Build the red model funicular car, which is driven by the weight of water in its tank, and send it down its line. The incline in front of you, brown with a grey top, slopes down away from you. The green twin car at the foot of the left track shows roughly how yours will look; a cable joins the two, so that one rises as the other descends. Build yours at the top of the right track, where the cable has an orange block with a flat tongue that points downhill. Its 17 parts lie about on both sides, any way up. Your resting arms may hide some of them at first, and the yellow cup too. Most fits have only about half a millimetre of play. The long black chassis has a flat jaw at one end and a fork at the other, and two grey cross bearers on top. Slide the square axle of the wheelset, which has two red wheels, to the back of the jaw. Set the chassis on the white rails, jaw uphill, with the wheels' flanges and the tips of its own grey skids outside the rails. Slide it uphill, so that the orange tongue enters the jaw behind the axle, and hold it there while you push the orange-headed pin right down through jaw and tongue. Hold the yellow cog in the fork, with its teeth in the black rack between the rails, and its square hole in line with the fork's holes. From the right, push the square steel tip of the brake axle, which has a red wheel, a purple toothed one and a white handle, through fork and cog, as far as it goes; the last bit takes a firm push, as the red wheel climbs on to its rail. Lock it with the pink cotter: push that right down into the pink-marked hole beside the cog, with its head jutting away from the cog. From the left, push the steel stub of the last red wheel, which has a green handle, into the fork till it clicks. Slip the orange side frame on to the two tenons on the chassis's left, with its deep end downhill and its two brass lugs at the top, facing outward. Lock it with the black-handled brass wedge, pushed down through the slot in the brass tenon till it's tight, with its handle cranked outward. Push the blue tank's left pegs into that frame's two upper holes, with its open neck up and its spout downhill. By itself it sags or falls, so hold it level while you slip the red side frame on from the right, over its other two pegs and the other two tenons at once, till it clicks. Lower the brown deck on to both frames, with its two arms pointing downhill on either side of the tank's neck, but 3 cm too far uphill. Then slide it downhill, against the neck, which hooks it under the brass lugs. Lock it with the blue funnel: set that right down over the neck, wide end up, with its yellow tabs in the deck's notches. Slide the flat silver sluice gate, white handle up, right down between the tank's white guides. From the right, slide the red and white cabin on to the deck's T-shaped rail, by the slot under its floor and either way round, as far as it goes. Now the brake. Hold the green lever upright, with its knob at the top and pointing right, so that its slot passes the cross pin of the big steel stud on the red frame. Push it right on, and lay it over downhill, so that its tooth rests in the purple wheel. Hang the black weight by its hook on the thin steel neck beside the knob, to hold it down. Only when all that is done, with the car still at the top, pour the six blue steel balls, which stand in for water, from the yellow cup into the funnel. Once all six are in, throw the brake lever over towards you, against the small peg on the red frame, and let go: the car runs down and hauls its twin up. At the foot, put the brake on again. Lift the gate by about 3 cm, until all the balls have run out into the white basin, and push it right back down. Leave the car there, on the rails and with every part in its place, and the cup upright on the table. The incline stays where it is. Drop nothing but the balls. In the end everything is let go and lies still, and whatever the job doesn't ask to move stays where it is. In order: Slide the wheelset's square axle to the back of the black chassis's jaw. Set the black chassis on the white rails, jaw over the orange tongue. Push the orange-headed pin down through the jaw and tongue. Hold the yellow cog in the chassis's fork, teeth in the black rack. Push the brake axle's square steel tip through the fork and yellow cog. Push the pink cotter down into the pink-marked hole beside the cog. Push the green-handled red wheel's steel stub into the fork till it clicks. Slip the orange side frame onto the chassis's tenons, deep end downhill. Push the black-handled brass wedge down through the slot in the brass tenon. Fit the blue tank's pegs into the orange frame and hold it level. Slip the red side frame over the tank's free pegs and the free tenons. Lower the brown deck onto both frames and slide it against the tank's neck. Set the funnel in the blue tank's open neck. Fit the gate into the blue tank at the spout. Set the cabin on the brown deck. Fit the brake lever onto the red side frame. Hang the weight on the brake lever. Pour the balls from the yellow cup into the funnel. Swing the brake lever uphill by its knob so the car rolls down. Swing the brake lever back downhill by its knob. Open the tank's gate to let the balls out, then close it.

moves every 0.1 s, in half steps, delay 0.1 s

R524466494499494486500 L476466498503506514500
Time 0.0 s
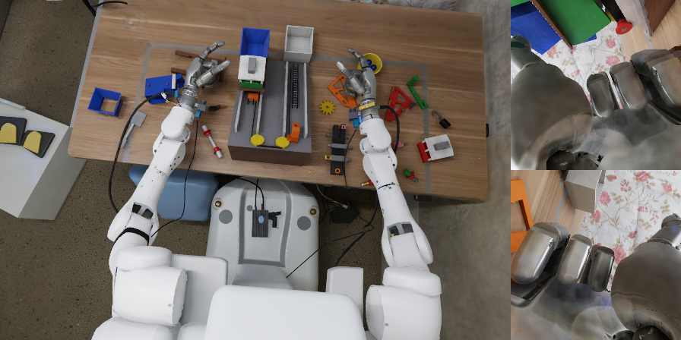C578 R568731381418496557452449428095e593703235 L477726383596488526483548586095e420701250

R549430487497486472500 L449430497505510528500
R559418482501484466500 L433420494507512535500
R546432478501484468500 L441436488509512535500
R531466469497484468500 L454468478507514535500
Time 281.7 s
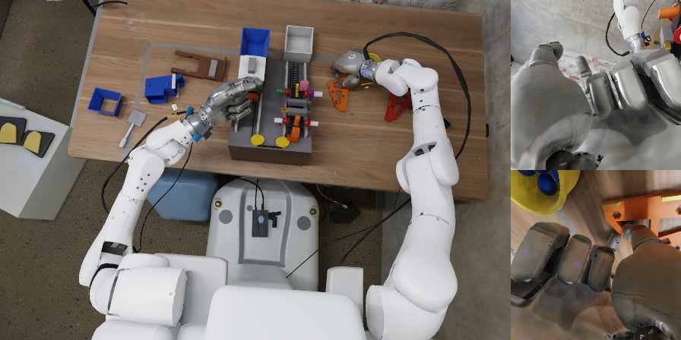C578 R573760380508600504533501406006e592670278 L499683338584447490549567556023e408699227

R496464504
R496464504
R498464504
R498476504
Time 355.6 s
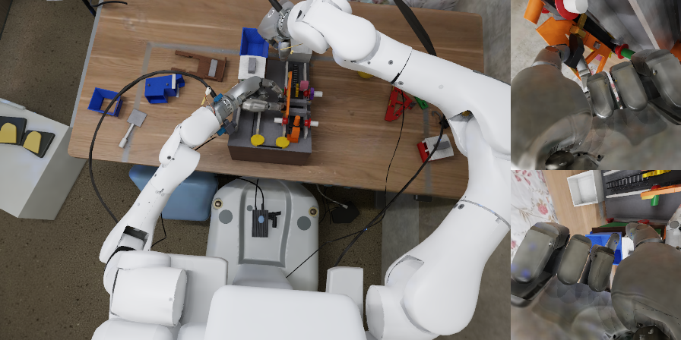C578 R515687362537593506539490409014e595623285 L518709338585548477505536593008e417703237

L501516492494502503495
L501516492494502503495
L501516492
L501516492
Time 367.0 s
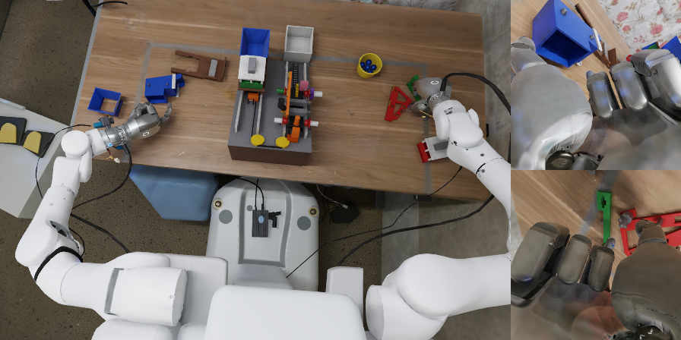C578 R634751355525597500465509407035e629648242 L413748356502521598600494499084e389676239

hold
L501504512506500503500
L502506522513498505500
L504508522510498503500
L504508518508498501500
L504506518508498503500e506504520
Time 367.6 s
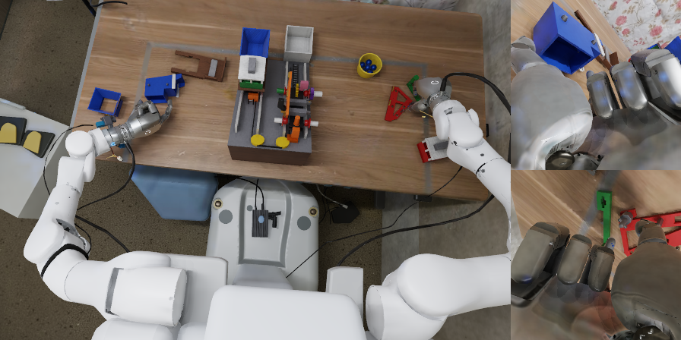C578 R634751355525597500465509407035e629648242 L413749359501515599600497500084e391678240

L503506516506498503500e504500520
L505508512504500504500
L503506512
L503506512
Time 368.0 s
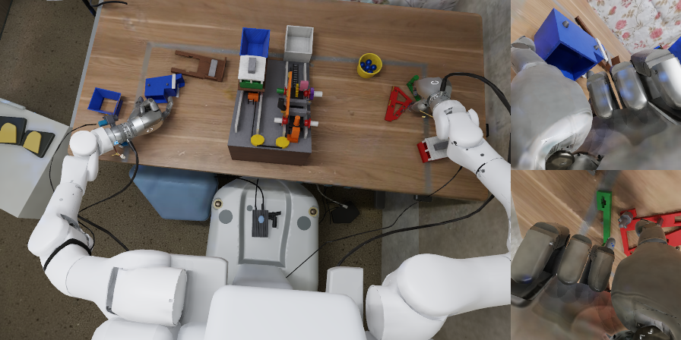C578 R634751355525597500465509407035e629648242 L413749362499511599600499501084e392679243

L503502506
L504500504
L504502500
L504502500
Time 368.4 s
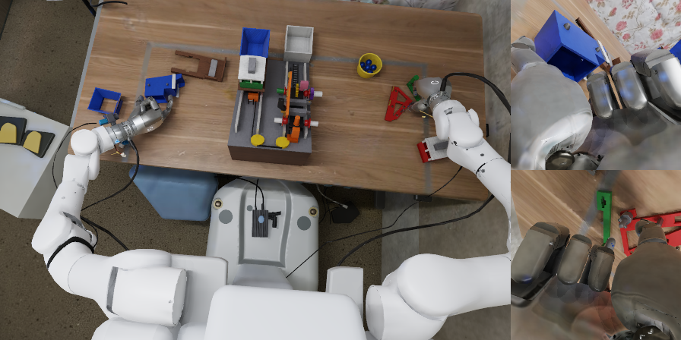C578 R634751355525597500465509407035e629648242 L413749364499510599600499501084e393680244

L504502498
L504502498
L504502498
L504504498
L504504498
L504504498
L504502498
L502502498
L502504498
L502504498
hold
L502502498500502500460
L502502498500502500460
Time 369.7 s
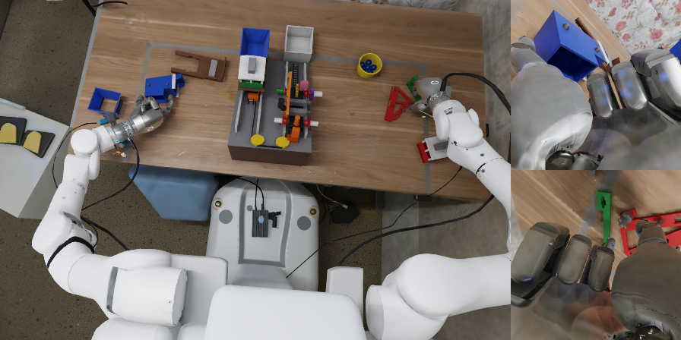C578 R634751355525597500465509407035e629648242 L413750364499510599600499501074e393680244

L502502500500500500460
L504502500500500500460
L504502500500500500460
L504502498500500500460
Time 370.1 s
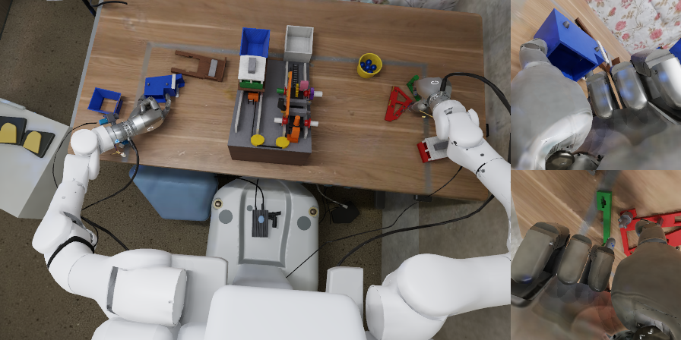C578 R634751355525597500465509407035e629648242 L413750364499510600600499501061e393680244

L502488498
L502472498
L500460500
L502460500
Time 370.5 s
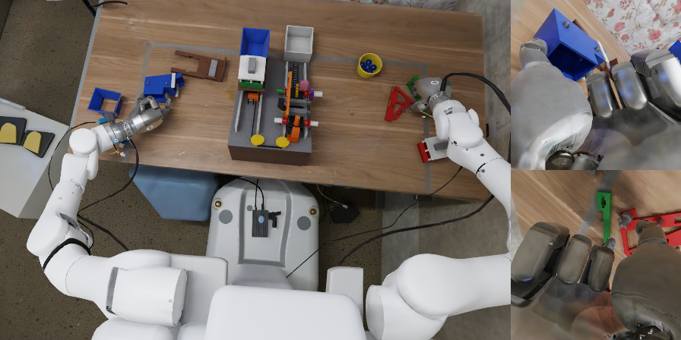C578 R634751355525597500465509407035e629648242 L413746364499510599600499501061e391678243

L502478498
L502494498e492486503
Le496492504
hold
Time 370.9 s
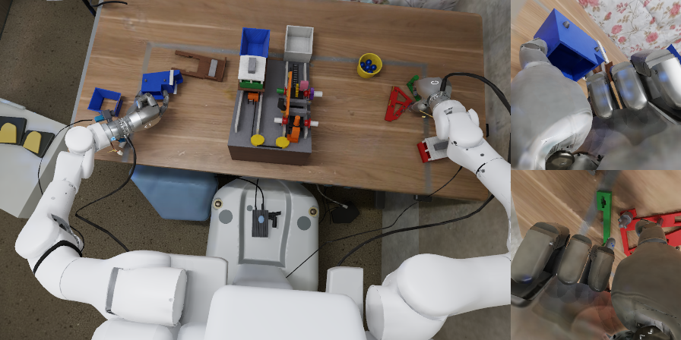C578 R634751355525597500465509407035e629648242 L413743363499510599600499501061e389674242

L502496502
L500494502
L500496502
hold
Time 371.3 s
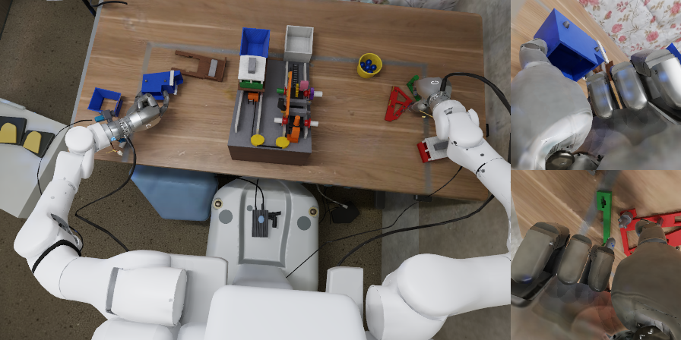C578 R634751355525597500465509407036e629648242 L413743363499510599600499501061e389674242

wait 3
R502514500
R506524501
R506526497
R508524497
R506520499
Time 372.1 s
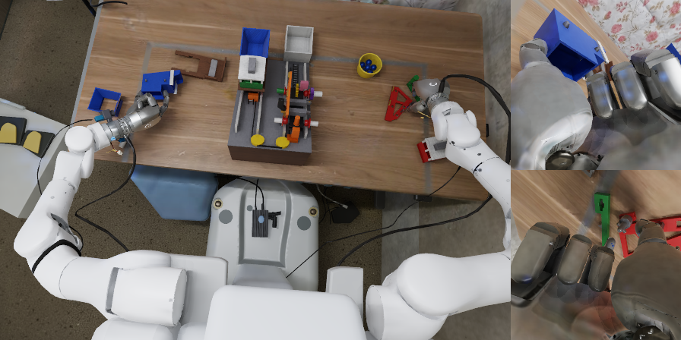C578 R634754355525597500465509407036e629650243 L413743363499510599600499501061e389674242

R506518497
R506518497
R504514498
R504510498
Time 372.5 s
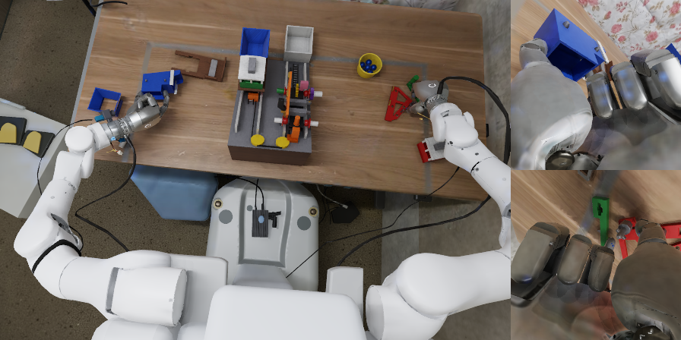C578 R635757355525597500465509407036e628651245 L413743363499510599600499501061e389674242

R504508500
R502508500
R502510498
R502508498
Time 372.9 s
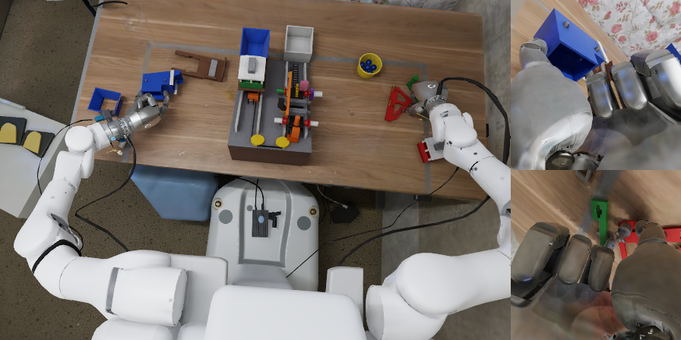C578 R636758356525597500465509407036e628652245 L413743363499510599600499501061e389674242

R502504498
hold
hold
R500502498500498500463
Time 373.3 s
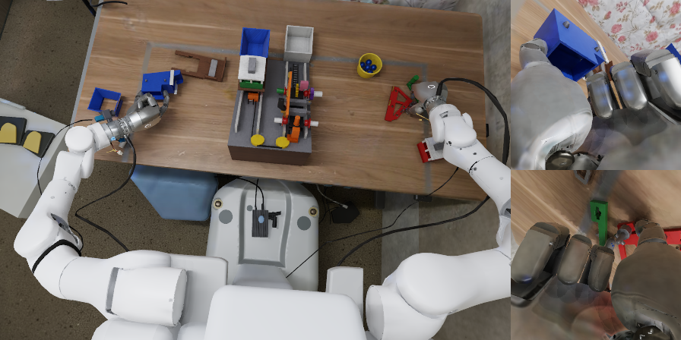C578 R636759355525597500465509407036e628652245 L413743363499510599600499501061e389674242

R500500498500498500463
R502500498500500500487
R504500500500500498487
R504500500500500498487
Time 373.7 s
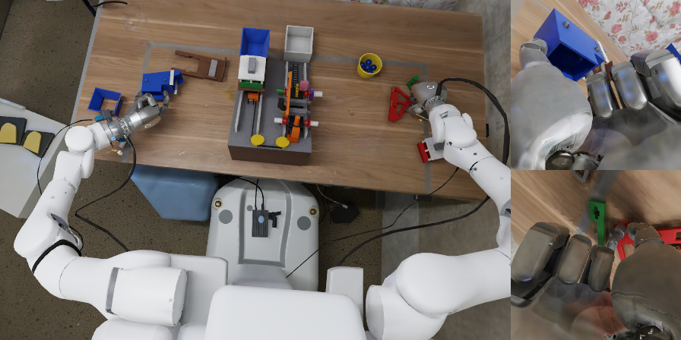C578 R635759355525597500466509407016e628652245 L413743363499510599600499501061e389674242

R502484500
R502470500
R502458502
R502454504
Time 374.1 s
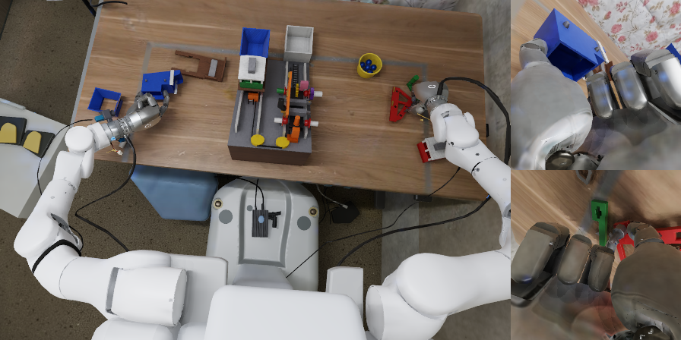C578 R636757354526597499466508406016e628651244 L413743364499510599600499501061e389674242

R501468506
R501484506
R500494504
R502496502
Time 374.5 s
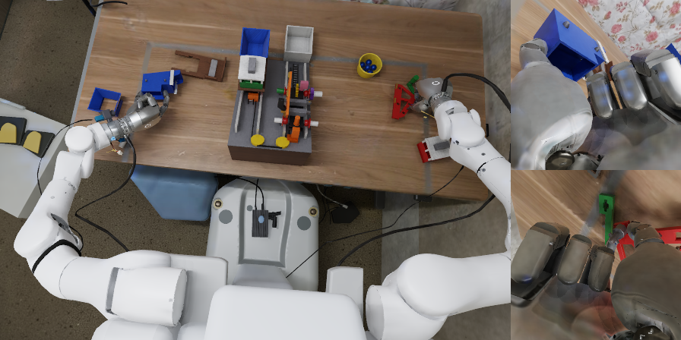C578 R635752355526597500466509407016e629649243 L413743364499510599600499501061e389674242

R502496502
R502496502
R502496502
R502496502
R502496502
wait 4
R482494498499498510490 L496476516
R463488493500494520490 L489452533
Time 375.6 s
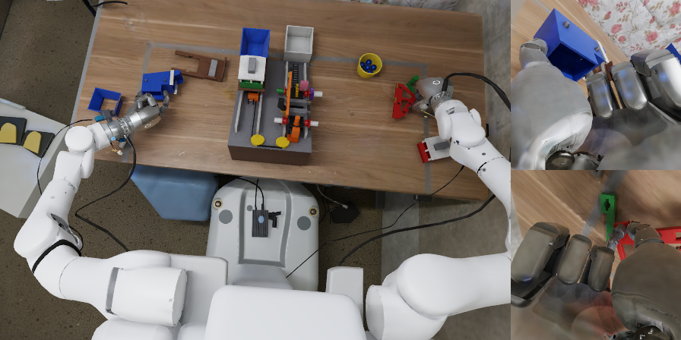C578 R635752355525597500466509406016e629649242 L413742364499510599600499501061e388673243

R453482494500492524490 L484432548500500500490
R470488497499494514490 L489450535
R470486499499494514490 L491452535
R461486496500494520490 L489448537
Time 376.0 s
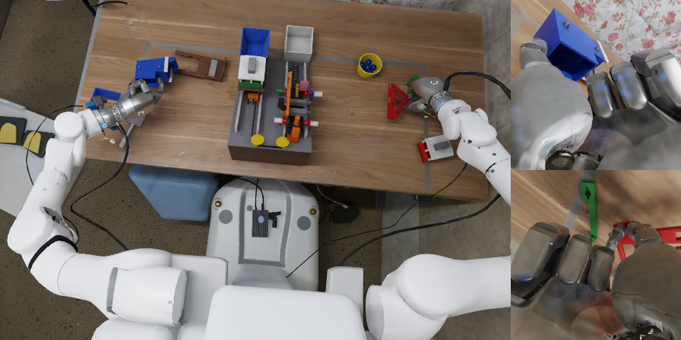C578 R627749354512599500469504405016e630647240 L411733370499511599600499501061e388670246

R457482494500494524490 L484434546500498498490
R474488496501496516490 L485448536
R476488496501496516490 L493448533500498498490
R463486493500494520490 L497444534496496498490
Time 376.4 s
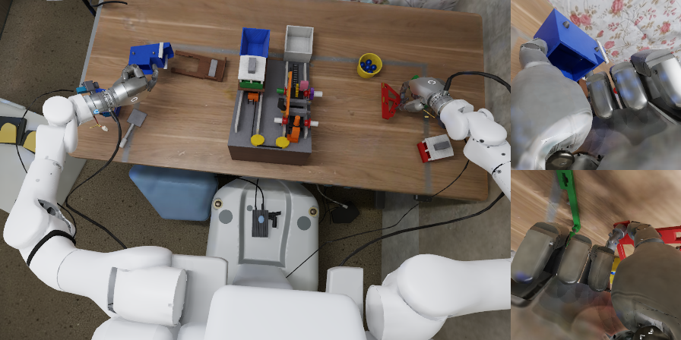C578 R620746353498600500473500404016e630646239 L409724377499512599600497502061e387667249

R457486494500494524490 L500428542496496496490
R474490496500498516490 L501444532
R475492494500498516490 L511446527498494496490
R461488494500496520490 L519442526491490493490
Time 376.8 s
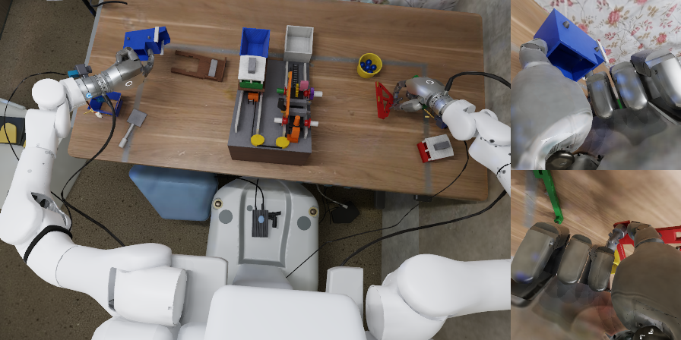C578 R612743351483599500476496403016e630646239 L409713384495516599600494506061e387663252

R455486492502496524490 L527428530491492493490
R470492497501498516490 L518446520496496496490
R469494495500498516490 L524448518493492495490
R461490494500498522490 L532448517487488489490
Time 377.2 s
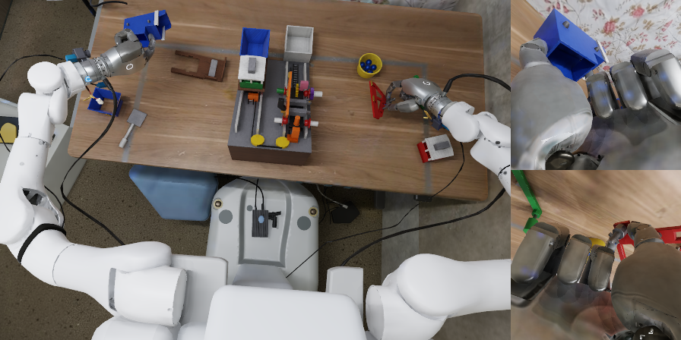C578 R605741350470595500479494403016e630647239 L413703388490523597599490513061e386658253

R451488491502498526490 L544432518487488487490
R471494493501498516490 L529448513493492495490
R467496491500498518490 L533452509493492495490
R457490492500500524490 L543454506487486489490e507506511
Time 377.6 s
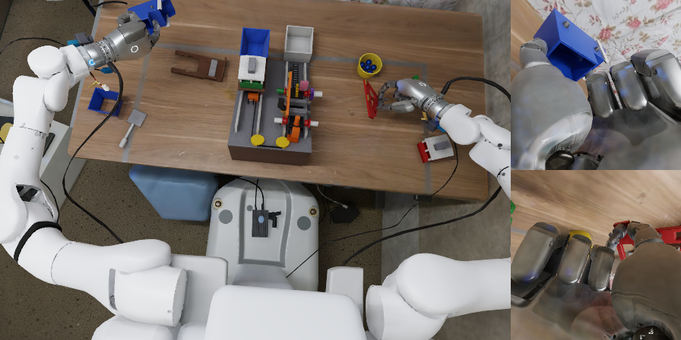C578 R598738349458591501481492402016e630648239 L419694391485530594597485521061e385656255

R453492490500500524490 L551446507487488487490e510514517
R451492487502502526490 L559440507489488485490
R447490487503502530490 L559444507485484485490
R450494485500500526490 L555448505487488487490
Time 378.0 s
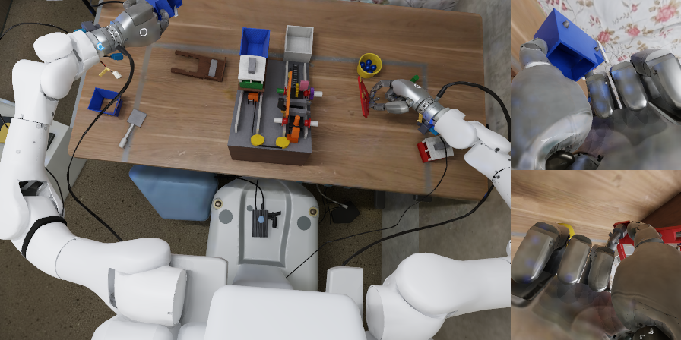C578 R588734348440580504482491402016e630650239 L429685392477544587591479535061e388657259

R451494487502502526490 L557446503489488487490
R449488489503506528490 L558448501487484485490
R451494487502504524490 L556456499489488487490
R446494483502504526490 L556456501489488487490
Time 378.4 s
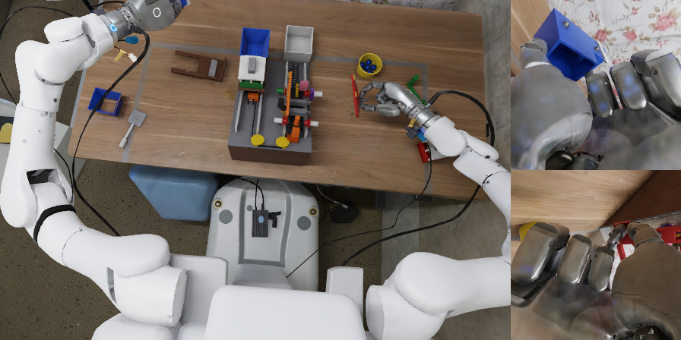C578 R580731347429570507481490402016e629653239 L438678392474554580585474546061e391659265

R442488485503506530490 L560456498485484485490
R448494485502504524490 L556460497489488489490
R446492485502506524490 L556460497489488489490
R443486487505510528490 L562466494483486486490
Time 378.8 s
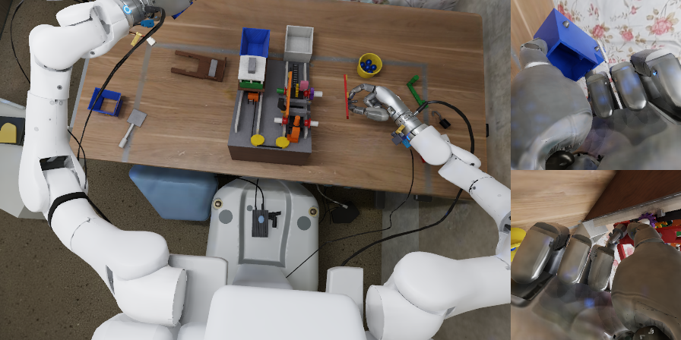C578 R571728345418557512478490403016e628657239 L448671391471564571577472557061e396661272

R446490485502506524490 L558468495487488487490
R446494483502508524490 L556468495489486487490
R445488487505512528490 L563470490485484485490
R446492483504508524490 L561476490487490489490
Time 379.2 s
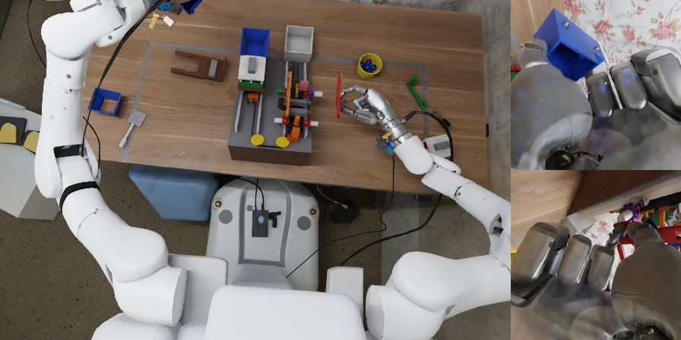C578 R561725344411541521473490404016e627660239 L459666390471575559567472569061e402661279

R451498487501506516490 L561474490487488489490
R455498494501506510490 L565474488485484485490
R457498494501502508490 L561476486489490487490
R478500496 L563478484487490487490
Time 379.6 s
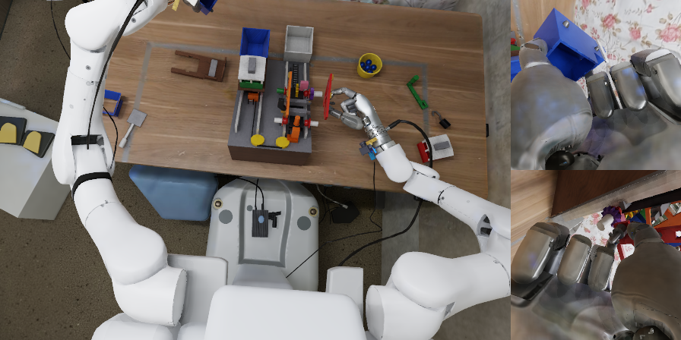C578 R552723343409532525470489405016e626664240 L470661388472583548557474578061e410662285

R494502499 L567480482483484486490
L565482484487488487490
L567482482487490487490e524484520
L566484478485486485490e522478522
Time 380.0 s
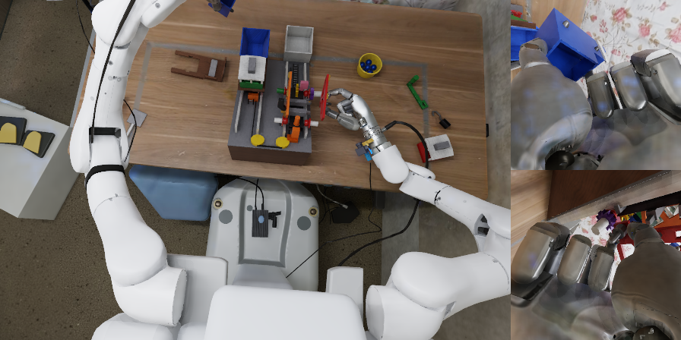C578 R550723342408531525470488405016e625665240 L481658385477591536546478586061e417662290

L558486480487488491490
L562490476487488491490
L568492474485486487490e526482520
L568494474487488487490e513474515
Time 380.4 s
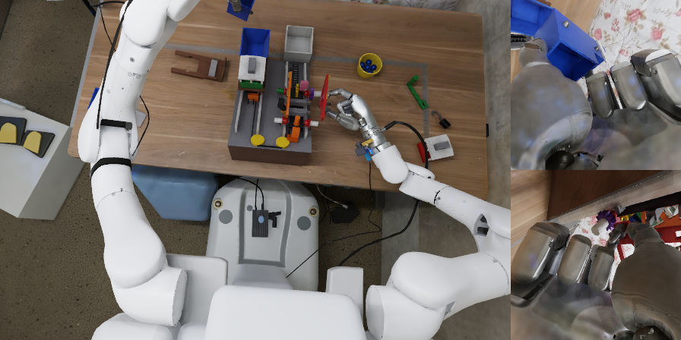C578 R550724342408531525470488405016e625665241 L493656381482596523534484593061e422659294

L560498472489488491490
L561504468487486489490
L569506463485488487490
L567516460487490489490e513478511
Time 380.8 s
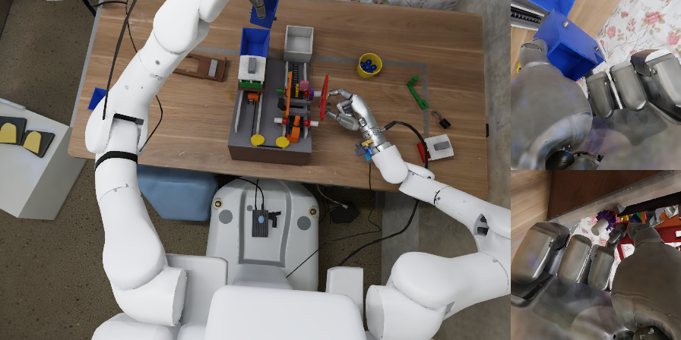C578 R550724342408531525470488405016e625665241 L505656375490599511523491597061e427657297

L558522458489490491490
L556528457489490493490
L537520470494494497490
L533526467496498498490
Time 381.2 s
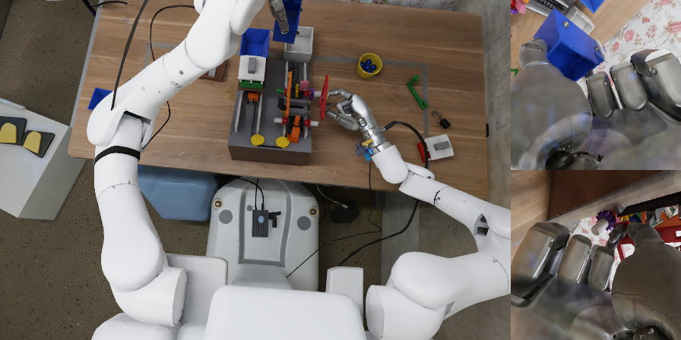C578 R550724342408531525470488405016e625665241 L516660368497600502515498599061e430654299

L534538461496496496490e496494500
L540552452494496497490e498496500
L523536468
L517536468500500500490
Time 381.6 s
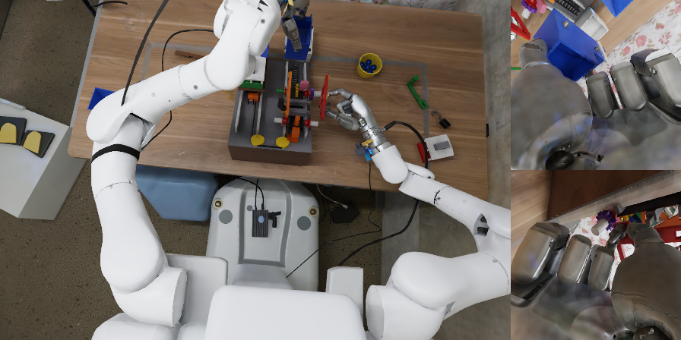C578 R550724342408531525470488405016e625665241 L522667360500600498512502599061e430653299

L519546464e490500497
L523566450498500500490e490498497
L511548465
L511540469
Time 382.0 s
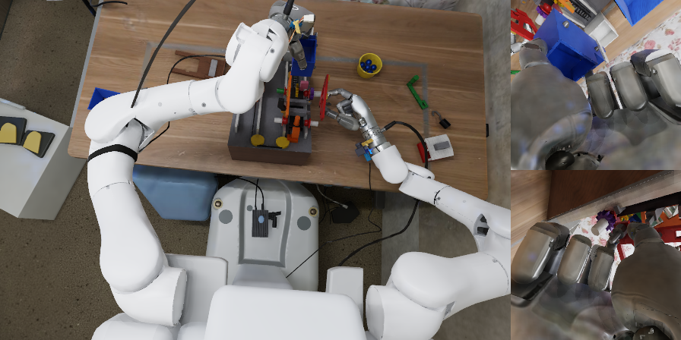C578 R550724342408531525470488405016e625665241 L526675353501600497511502599061e429654299

L513542471
L515550462498500500490e496490502
Re501492508 L513546465e496482504
Re501492508 L504526480
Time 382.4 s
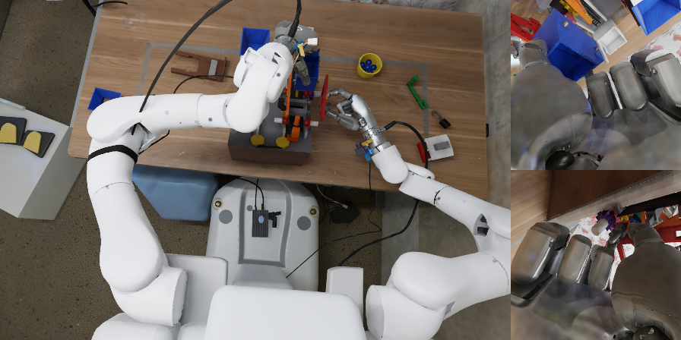C578 R550723342408530526470488405016e625665241 L529684347502600497510503599061e429655298

L503522488
L503524492
L503522492e498494500
L503522492e498492502
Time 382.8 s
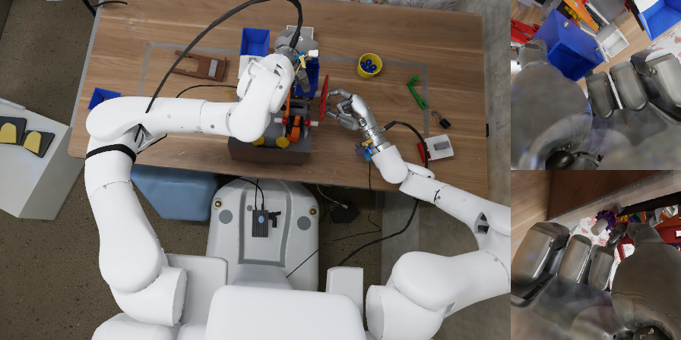C578 R550723342408530525470488405016e625664242 L530687345501600498510502599061e429654299

L500516496
L500514496
L499516494
L500514496
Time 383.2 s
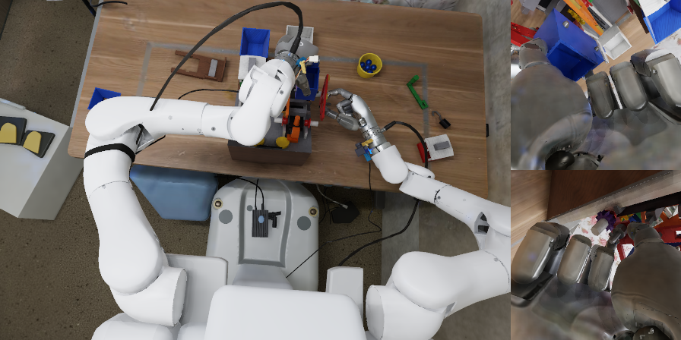C578 R550724342408531525470488405016e625664242 L530690344501600498510502599061e429653299

L500510496
L500506498
hold
hold
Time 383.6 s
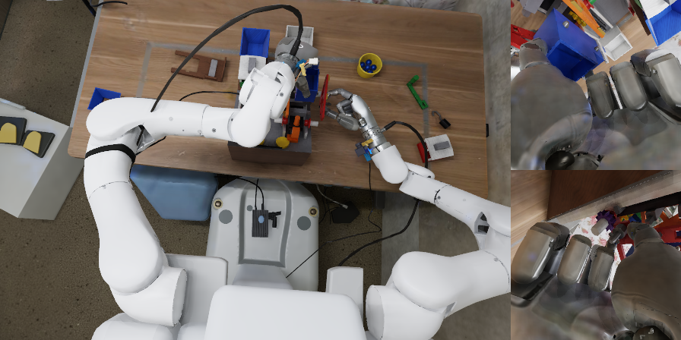C578 R550724342408531525470488405016e625664242 L530691344501600498510502599061e429654298

L500512498
L500522496502502502490
L499530494
L499532494500500504490
L498530496
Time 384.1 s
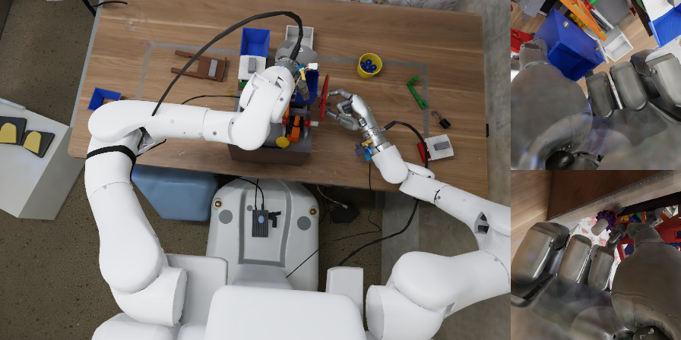C578 R550724342408531525470488405016e625664242 L530695344500600499510501599061e429656298

L500526498
L500522500
L500514498
L500514498
